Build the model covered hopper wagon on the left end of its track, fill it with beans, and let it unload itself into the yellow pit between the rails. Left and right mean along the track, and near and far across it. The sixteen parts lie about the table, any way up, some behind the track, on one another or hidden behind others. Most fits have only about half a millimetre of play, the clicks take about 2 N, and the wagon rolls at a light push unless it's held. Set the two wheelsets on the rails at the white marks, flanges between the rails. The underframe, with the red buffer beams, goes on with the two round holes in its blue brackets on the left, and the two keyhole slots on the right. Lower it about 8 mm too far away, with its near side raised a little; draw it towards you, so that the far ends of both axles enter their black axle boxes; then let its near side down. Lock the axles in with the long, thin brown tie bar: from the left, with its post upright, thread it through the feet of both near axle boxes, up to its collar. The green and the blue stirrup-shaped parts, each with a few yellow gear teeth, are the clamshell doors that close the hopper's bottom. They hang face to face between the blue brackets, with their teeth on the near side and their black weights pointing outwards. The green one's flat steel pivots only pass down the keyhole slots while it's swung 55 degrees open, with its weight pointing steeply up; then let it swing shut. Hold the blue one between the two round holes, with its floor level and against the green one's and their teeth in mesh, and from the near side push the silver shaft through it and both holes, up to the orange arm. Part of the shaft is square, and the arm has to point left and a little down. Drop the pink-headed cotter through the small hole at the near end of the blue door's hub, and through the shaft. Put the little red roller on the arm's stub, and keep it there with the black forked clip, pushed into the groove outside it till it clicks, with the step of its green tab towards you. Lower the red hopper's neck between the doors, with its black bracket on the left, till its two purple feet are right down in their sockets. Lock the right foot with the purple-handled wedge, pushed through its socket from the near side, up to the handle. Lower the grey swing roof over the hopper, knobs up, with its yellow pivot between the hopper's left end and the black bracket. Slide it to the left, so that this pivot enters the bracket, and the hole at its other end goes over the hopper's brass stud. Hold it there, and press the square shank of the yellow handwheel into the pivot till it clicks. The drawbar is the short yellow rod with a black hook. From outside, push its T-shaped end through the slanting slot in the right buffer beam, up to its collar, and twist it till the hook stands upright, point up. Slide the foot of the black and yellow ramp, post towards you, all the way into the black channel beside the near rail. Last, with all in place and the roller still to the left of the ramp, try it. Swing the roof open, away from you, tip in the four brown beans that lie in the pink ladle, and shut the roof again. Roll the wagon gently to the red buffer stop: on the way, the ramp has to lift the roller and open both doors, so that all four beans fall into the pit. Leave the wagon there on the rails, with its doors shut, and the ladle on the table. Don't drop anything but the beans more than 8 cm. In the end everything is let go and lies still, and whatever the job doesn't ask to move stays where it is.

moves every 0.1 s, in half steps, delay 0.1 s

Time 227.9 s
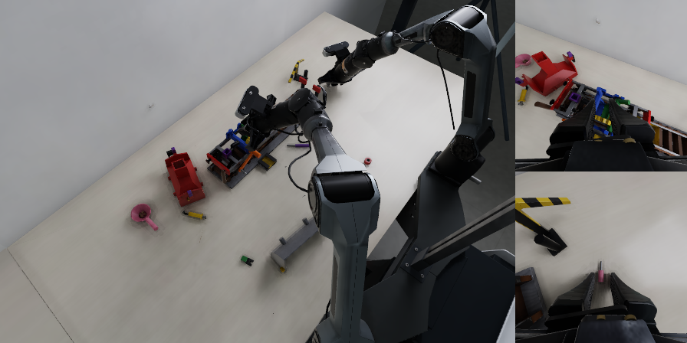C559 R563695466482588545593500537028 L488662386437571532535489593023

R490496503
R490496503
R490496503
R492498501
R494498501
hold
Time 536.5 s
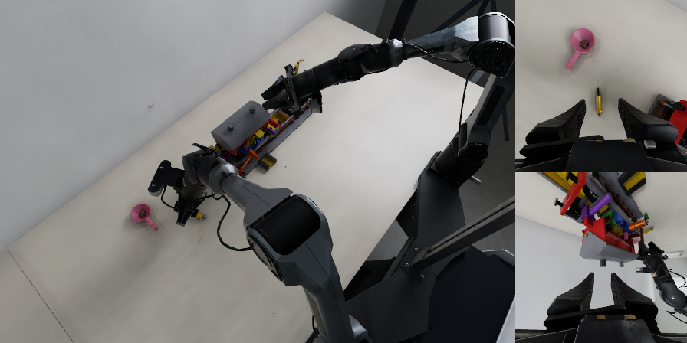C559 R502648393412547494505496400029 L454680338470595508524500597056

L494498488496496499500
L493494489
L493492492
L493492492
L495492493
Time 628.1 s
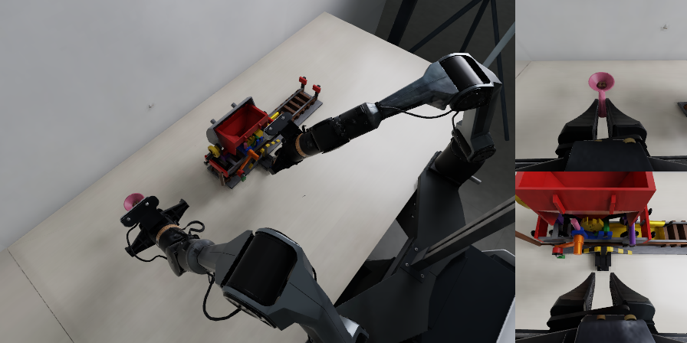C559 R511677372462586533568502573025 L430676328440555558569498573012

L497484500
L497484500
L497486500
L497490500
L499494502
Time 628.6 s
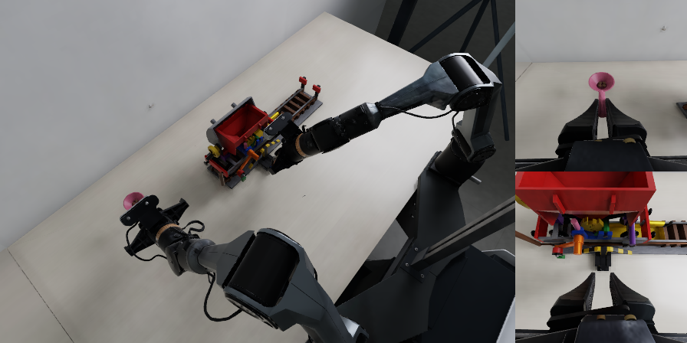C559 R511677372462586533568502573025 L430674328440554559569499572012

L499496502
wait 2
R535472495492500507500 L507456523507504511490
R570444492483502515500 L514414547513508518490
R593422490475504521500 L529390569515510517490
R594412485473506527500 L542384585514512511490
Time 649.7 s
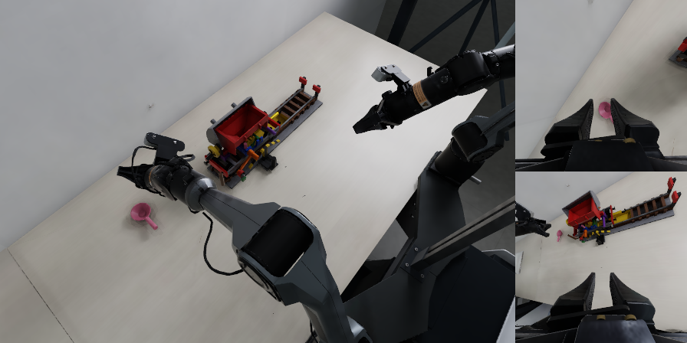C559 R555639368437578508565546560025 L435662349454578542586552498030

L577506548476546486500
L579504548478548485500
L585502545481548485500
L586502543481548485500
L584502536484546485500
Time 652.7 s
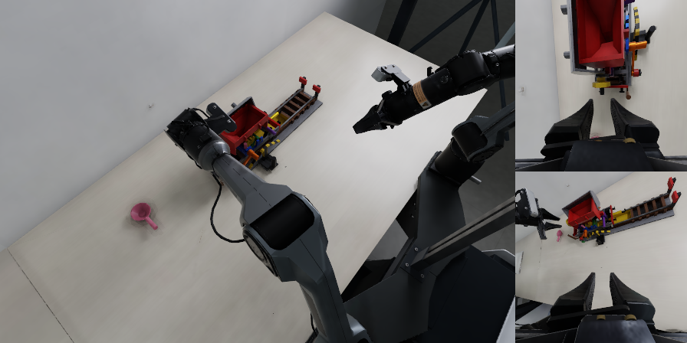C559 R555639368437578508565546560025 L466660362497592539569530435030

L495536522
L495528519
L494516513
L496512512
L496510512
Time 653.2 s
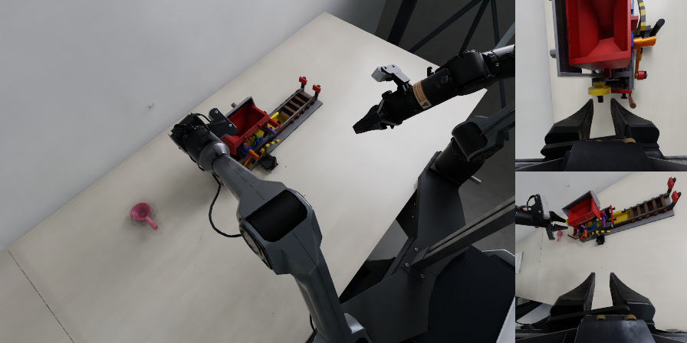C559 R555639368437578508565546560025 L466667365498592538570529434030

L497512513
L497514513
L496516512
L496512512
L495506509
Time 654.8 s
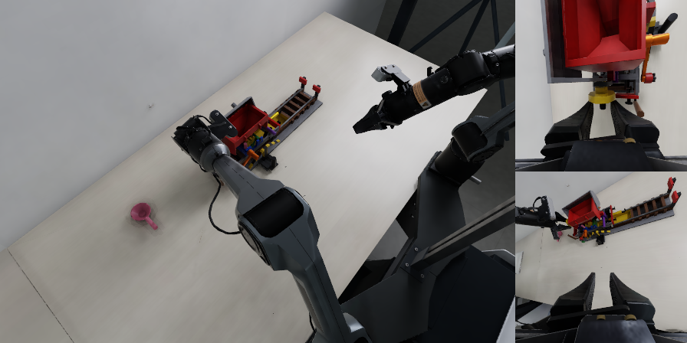C559 R555639368437578508565546560025 L465671368496592540570531435016

L500500500500500500484
L501498498500500500492
L501498498500498500492
L501498498500498500492
L497498498
L494498498497498500492
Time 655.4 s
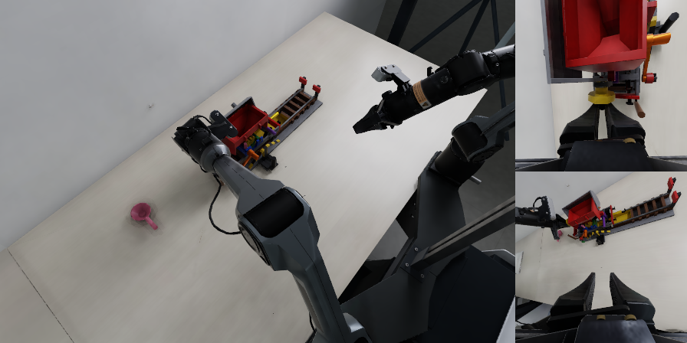C559 R555639368437578508565546560025 L465671368496592540569531435010

L491498498
L490494500
L489494501
L488492503
L486490504
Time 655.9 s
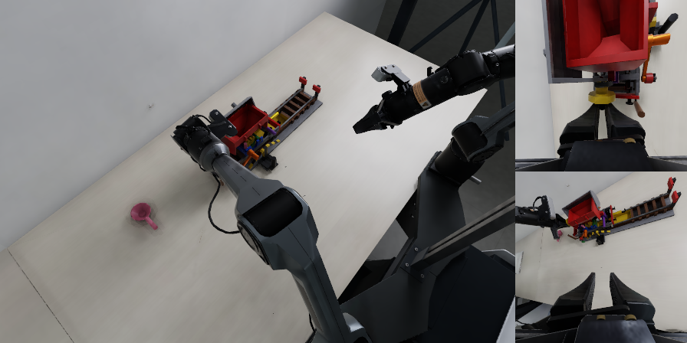C559 R555639368437578508565546560025 L465671368497592539570530435010

L486488504
L485486506
L485484506
L485482506
L485480506
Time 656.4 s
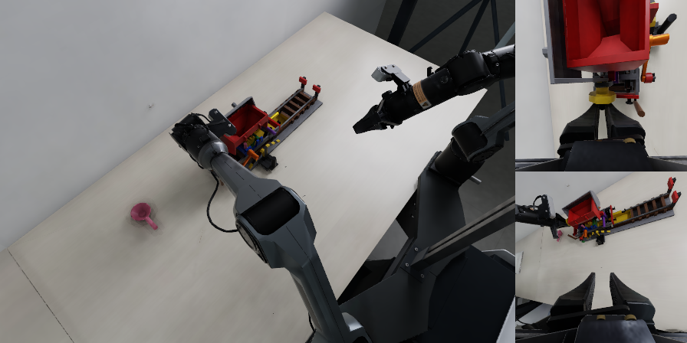C559 R555639368437578508565546560025 L465670368498593537569528434010

L485476506
L485474506505496504492
L487474507505496504492
L487474507505496504492
L487474507505498504492
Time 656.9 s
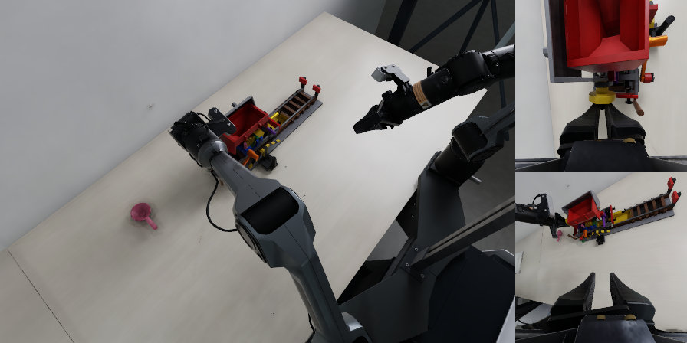C559 R555639368438578508565546560025 L465670368499593537569527433010

L487474507505498504492
L487476507506496505492
L487476507506496505492
L487476507506496505492
L487476507506496505492
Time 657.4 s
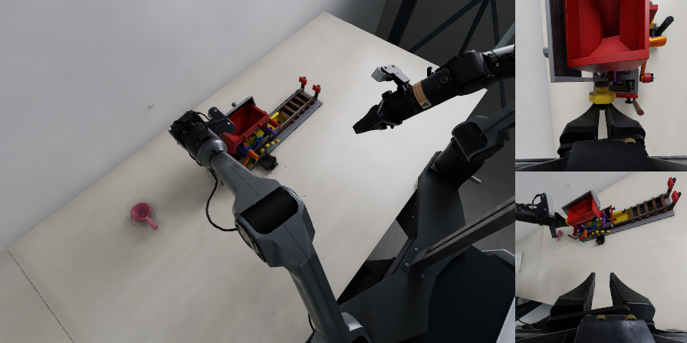C559 R555639368438578508565546560025 L465670368499593536569527433010

L487478507506496505492
L488480506506498505492
L491482505505498504492
L492486504
L494490501
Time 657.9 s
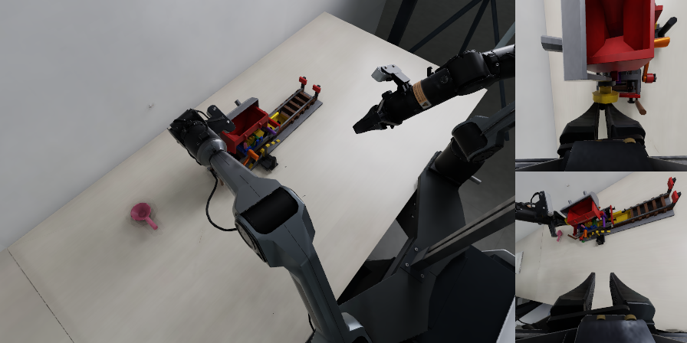C559 R555639368438578508565546560025 L464668369497593538570529434009

L497498498
L501506496
L501508496
L501508496
L501508496
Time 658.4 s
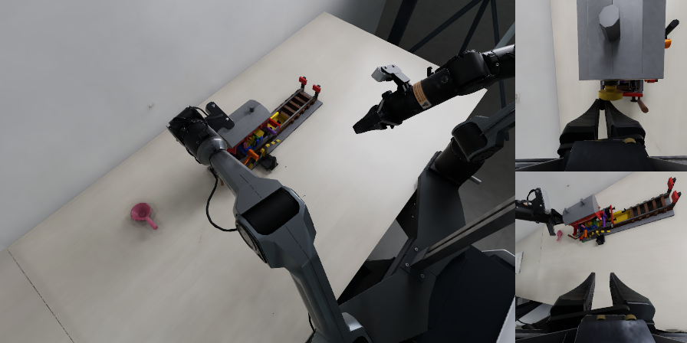C559 R555639368438578508565546560025 L463666369496592539570531435009

L501508496
L500508497
L501506498
L501506498
L501506498
L503506500
L503506500
L503506500
L503504500
L504510501
L504514501
L504512501
L503510502
L503506502
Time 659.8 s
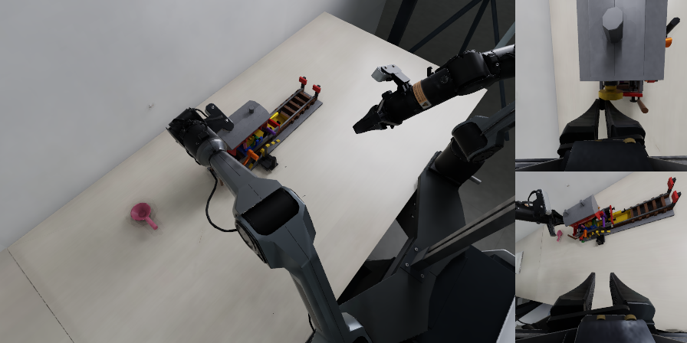C559 R555639368438578508565546560025 L463667369496592539570531435009

L504506501
L506506502
L504506501
L504504501
L506504502
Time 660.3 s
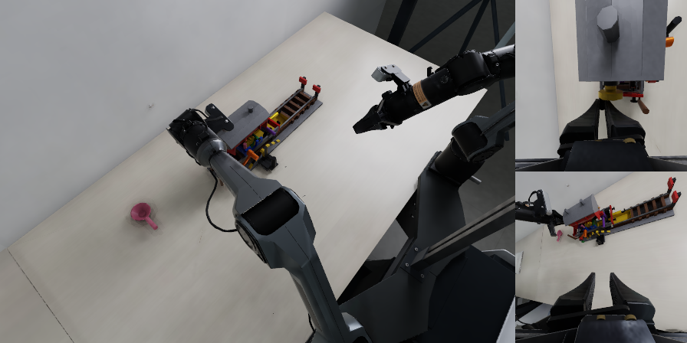C559 R555639368438578508565546560025 L463667369496592539570531435009

L504504501
L504502501
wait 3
L501502498500502500519
L501502498500502500519
L501502498500500500515
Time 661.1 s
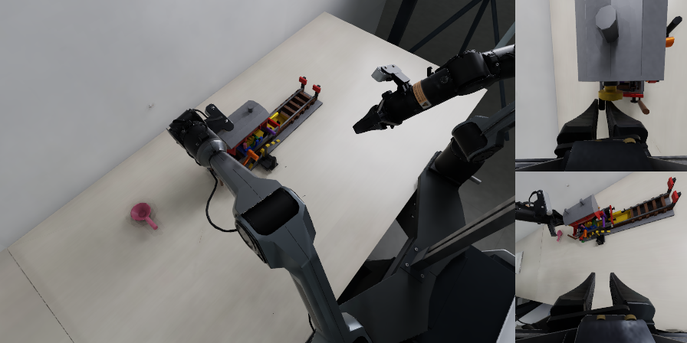C559 R555640368438578508565546560025 L463668369496592539570531435026

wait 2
L499496502
L499496502
L497490495
L496482489
L498468483
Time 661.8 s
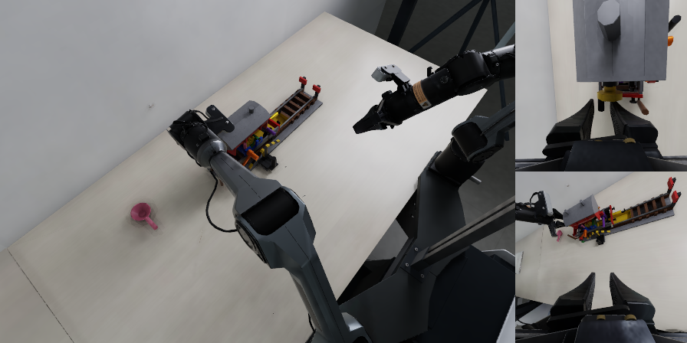C559 R555640368438578508565546560025 L464668369496592539569531435028

L500456477
L501448470
L502446466
L501464473
L501480483
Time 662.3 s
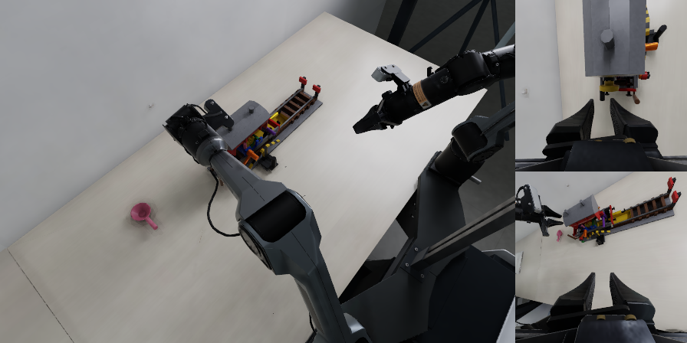C559 R555640368438578508565546560025 L464659366495591540569532435028

L500494490
L499498492
L499498492
L499496492
L498496493
L498496496
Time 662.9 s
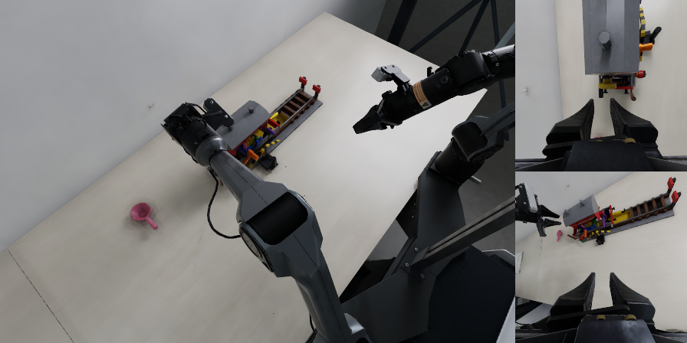C559 R555640368438578508565546560025 L464658364496592540570531435028

L498496499
L497496500
L499496502
hold
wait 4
R478512511505500497500 L507520478491500495478
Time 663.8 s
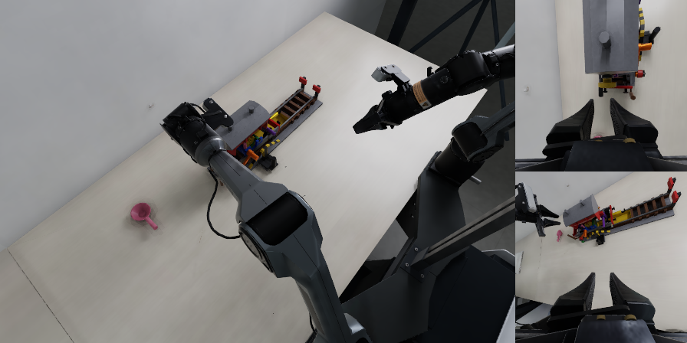C559 R555640368438578508565546560025 L464658364496592540570531435028

R456526523511498493500 L516540454483498492478
R435534533515498491500 L523556436479498488490
R444516525511496499500 L517548450485498490500
R440514527513496500500 L516546461486498492500
R434518532514496498500 L515546468489500494500
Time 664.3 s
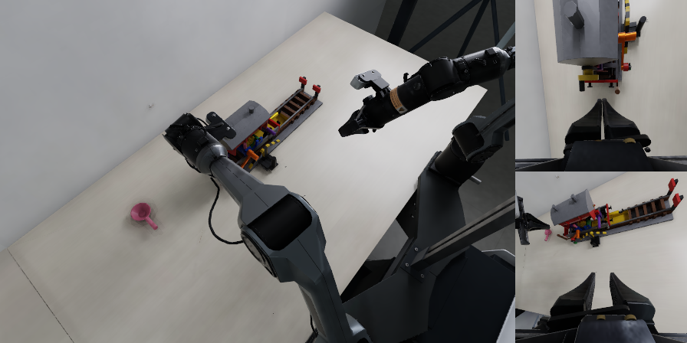C559 R548647372444582513568537563025 L467664355501595530572520433002

R424524537517496495500 L515550468489500494500
R422528537518494494500 L513550480493500497500
R420528539518494494500 L511544493
R423528538518494494500 L509540502
R422528540516496493500 L507528503
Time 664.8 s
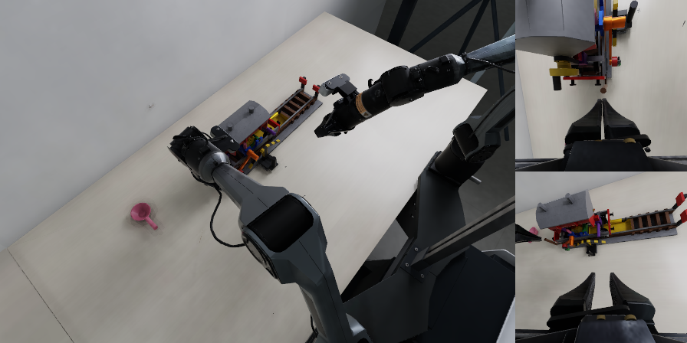C559 R534656379451585520569524568025 L470672351503597526573515433002

R422528540517496491500 L506522502
R429526538516496493500 L506516502
R452516531513496493500 L506514502
R462512528512498494500 L507512503
R466510527511498496500 L507512503
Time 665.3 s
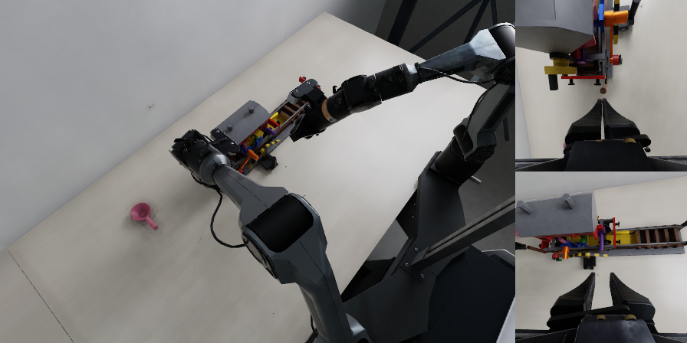C559 R522663384455586526568514572025 L469673351503597526573516434002

R467508525511500496500 L506512502
R471506523508500496500 L504510501
R477502522508500496500 L503508500
R479500519507500498500 L501506498
R482500519507500498500 L500504500
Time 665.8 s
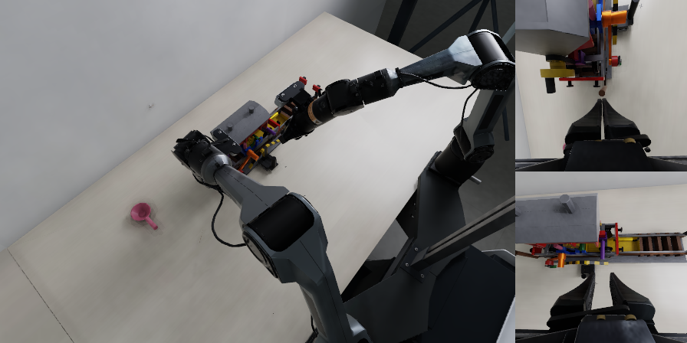C559 R516666387458586530568508573025 L470674352503597526573516433002

R483498517506500499500
R483498517506500499500
R485498516
R489494514
R493492512
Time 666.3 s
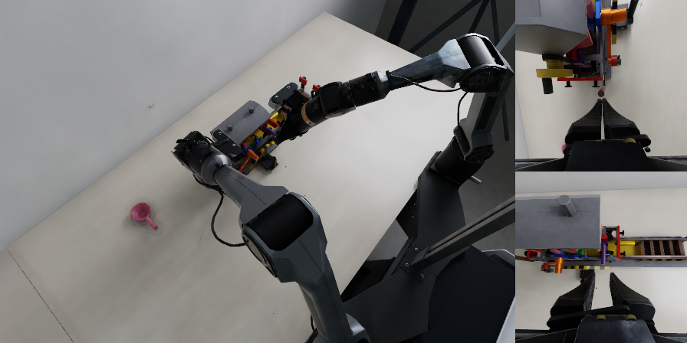C559 R514668388459586531568506573025 L470674352503597525573515433002

R496490512
R497490510
R497490510
R498492509
R498494506
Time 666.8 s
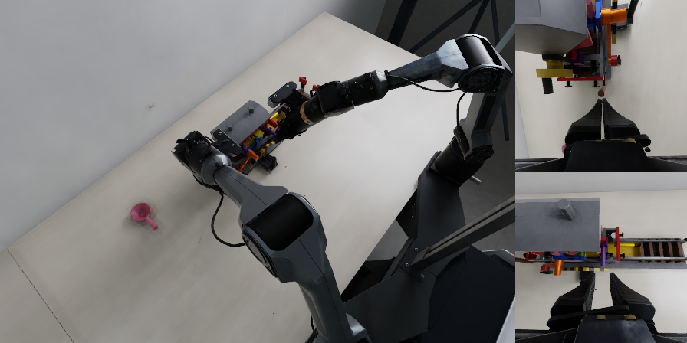C559 R513667389459586532568505573025 L470674352503597525573515433002

R500496503
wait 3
R491512505
R484526510
R484526510
R481528508
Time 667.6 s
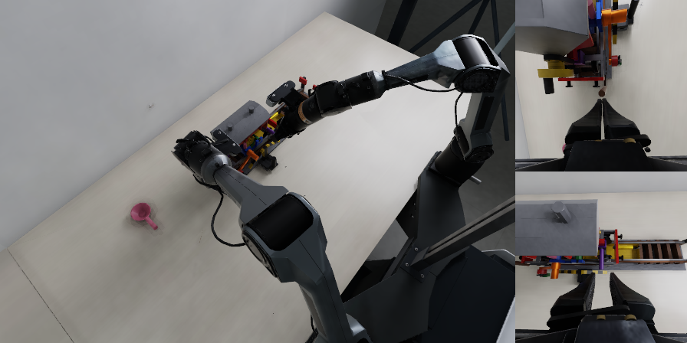C559 R512670391461586533568503573025 L470674352503597526573515433002

R479524507
R478520505
R481518505
R484512500
R484510500
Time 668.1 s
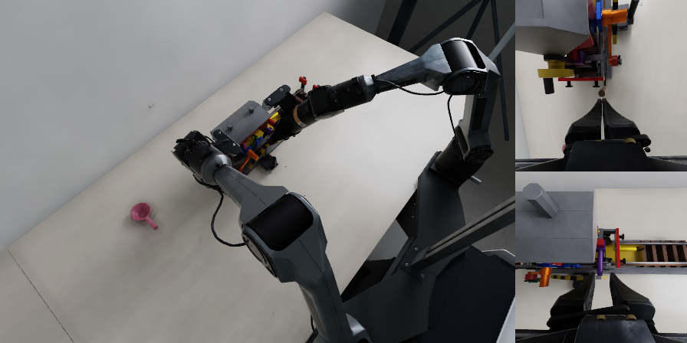C559 R510674393461586533568503573025 L470674352503597526573515433002

R484512500
R483514502
R483516502
R486510502
R488506498
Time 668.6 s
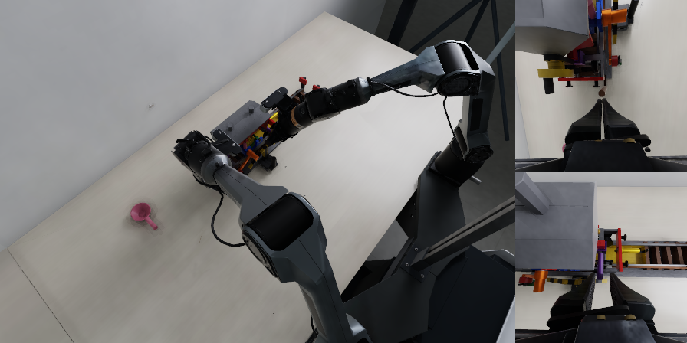C559 R509677394461586533568503574025 L470674352503597526573515433002

R490502497
R490500497
R490500497
R491500495
R493500497
R496500499
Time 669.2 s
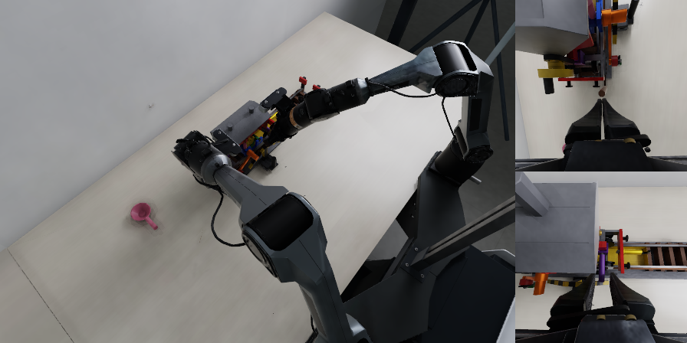C559 R508677393460586532568504574025 L470674352503597526573515433002

hold
hold
hold
hold
R501500498500502500475
R500500500500502500475
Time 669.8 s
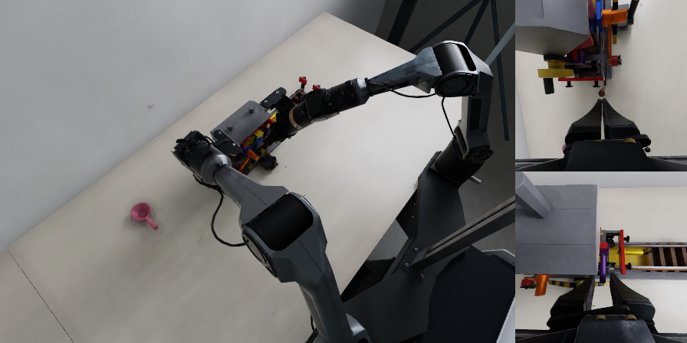C559 R508677393459585532568505573012 L470674352503597526573515433002

R500500500500500500488
R501500498501500498492
R501500498501500498492
R503500500501500498492
R503502500
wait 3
R502502501
R498500503
R496500505
R493500505
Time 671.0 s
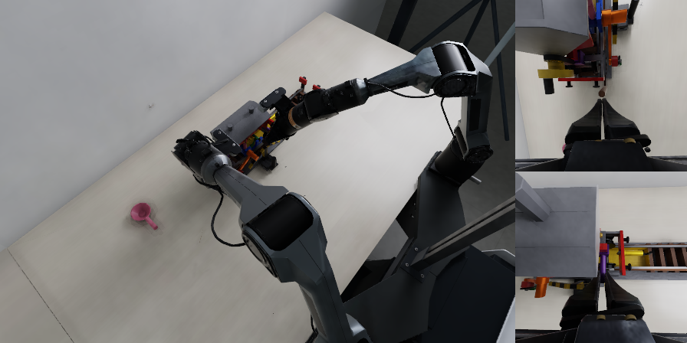C559 R507677394459585533568504573009 L470674352503597526573515433002

R496500505
R496500505
R496500505
R496500505
R496500505
R496500505
R496500505
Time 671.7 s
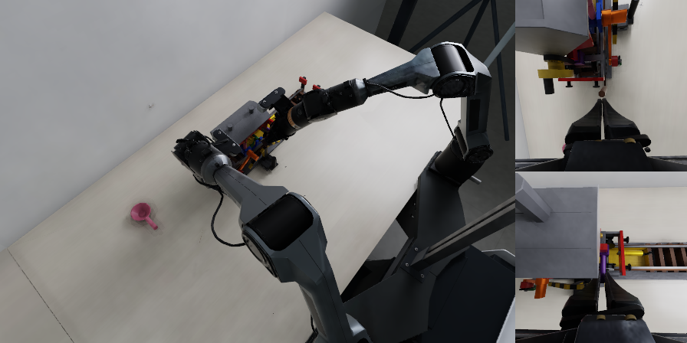C559 R507677394460586533568504573009 L470674352503597526573515433002

R500500500
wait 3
L503500502
L506500505
L507500508
L510500510
L510500510
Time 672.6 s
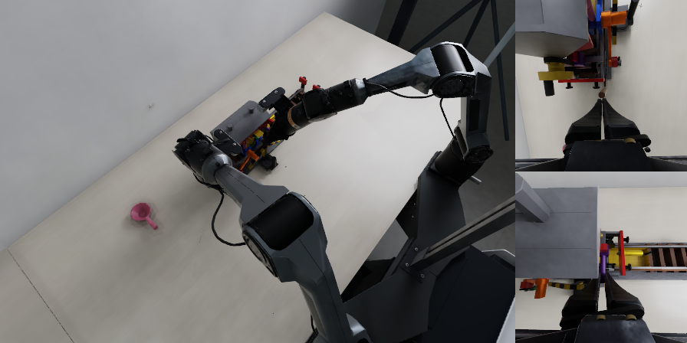C559 R507677394460586533568504573009 L471674352503597526572516433002

L509502507
L508502506
L509502507
L509502507
L508502506
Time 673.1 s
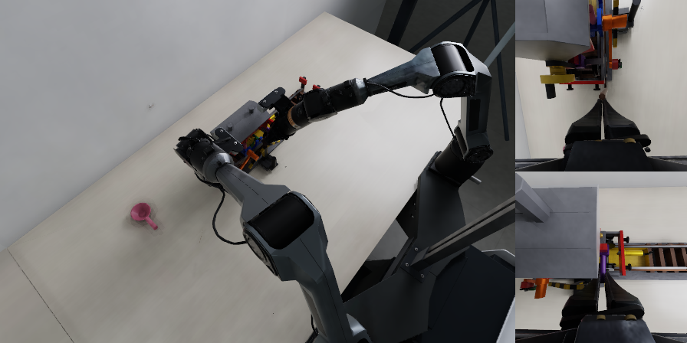C559 R507677394460585533568504573009 L471674353503597526573516433002

L509502505
L509502505
L511502506
L508502506
L500500500
L500500500
